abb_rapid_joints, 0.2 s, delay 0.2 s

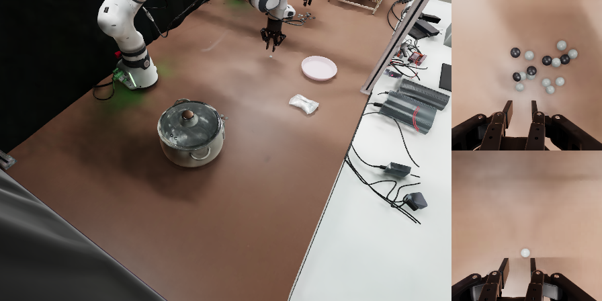R joints 28 45 24 -93 -24 134 -28, 456 -3 54, 1 1 -100, 100 -3 1, 34. L joints 10 11 -9 -145 6 155 30, 455 544 59, -2 2 -100, -55 -83 -1, 31. Camera 857 -1143 855, -28 47 -84, 85 52 0
T_ROB_R: MoveAbsJ [27.8,44.5,24.4,-93.1,-23.6,133.8,-27.7], vmax, fine, tool0;
T_ROB_R: g_MoveTo 34.3;
T_ROB_L: MoveAbsJ [9.9,10.7,-8.5,-145.2,6.5,154.6,29.6], vmax, fine, tool0;
T_ROB_L: g_MoveTo 31.4;

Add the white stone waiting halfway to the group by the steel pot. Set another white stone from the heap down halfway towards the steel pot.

T_ROB_R: MoveAbsJ [28.3,47.9,23.7,-89.7,-24.0,132.6,-27.7], vmax, fine, tool0;
T_ROB_R: g_MoveTo 33.6;
T_ROB_L: MoveAbsJ [10.2,16.0,-8.2,-142.9,6.5,158.4,30.6], vmax, fine, tool0;
T_ROB_L: g_MoveTo 30.7;
